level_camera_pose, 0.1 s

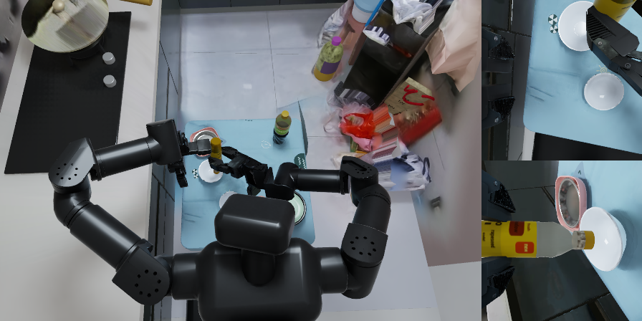R -106 1195 491, -71 47 53, -68 -23 -70, 40. L -218 1148 372, 4 98 -19, 20 -20 -96, 14. Camera 1380, 0 93 36, 100 0 0
R474799373429547553432477430040 L445787343504598481520480404014

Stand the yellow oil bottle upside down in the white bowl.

R470798371425541552439487422000 L445787343504598481520480404015
